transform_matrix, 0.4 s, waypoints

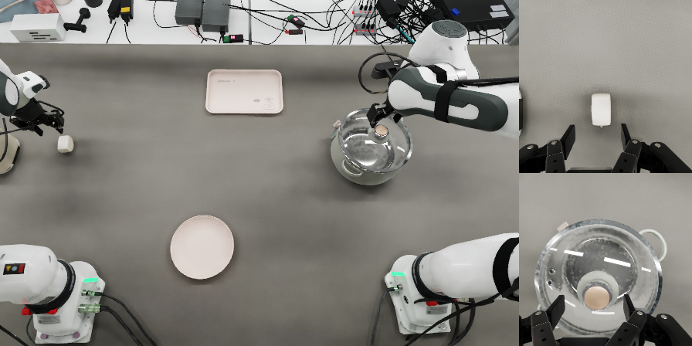R 443 -428 226, -1 0 -100, 22 -98 0, 77. L 486 661 112, -2 2 -100, 13 -99 -2, 62. Camera -77 -10 1032, 40 -3 -92, -2 -100 3
right matrix: 0.975 0.221 -0.011 0.443 0.221 -0.975 -0.002 -0.428 -0.011 -0.001 -1.000 0.226; gripper: 0.077
left matrix: 0.991 0.130 -0.017 0.486 0.130 -0.991 0.016 0.661 -0.015 -0.018 -1.000 0.112; gripper: 0.062

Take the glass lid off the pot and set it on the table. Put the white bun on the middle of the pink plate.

right matrix: 0.976 0.219 -0.005 0.441 0.219 -0.976 -0.003 -0.427 -0.006 0.002 -1.000 0.228; gripper: 0.076
left matrix: 0.992 0.126 -0.005 0.487 0.126 -0.992 0.003 0.661 -0.005 -0.004 -1.000 0.073
